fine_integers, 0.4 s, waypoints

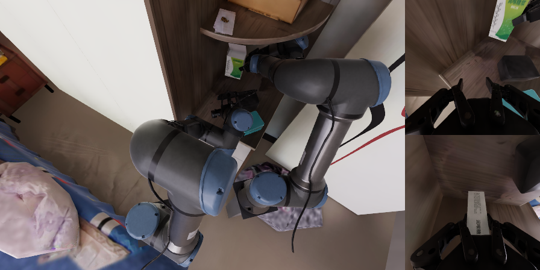R 644 -357 809, 36 62 -70, -86 51 1, 50. L 423 -185 774, 64 0 -77, 0 -100 0, 60. Camera -78 36 1648, 41 -10 -91, -24 -97 0
64390,-35735,80942,-11827,20924,5145,4955,42340,-18492,77445,-29547,-16,-10633,5953

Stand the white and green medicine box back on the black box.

57677,-36908,84454,-13841,19840,5932,862,42338,-18494,77446,-29556,-22,-10652,5960
